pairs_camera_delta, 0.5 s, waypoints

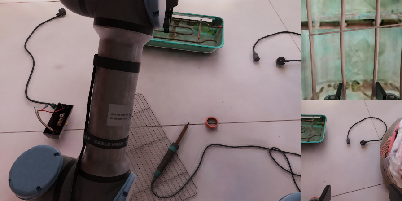R 428 -182 480, 9 11 99, 98 14 -10, 87. L 74 -325 1043, 1 59 81, 20 -79 58, 52. Camera 715, 0 -59 -81

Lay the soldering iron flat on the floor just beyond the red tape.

L: position x=+0 y=+1 z=+3 rotation rx=+0.0 ry=-0.4 rz=-0.5 grip=+16
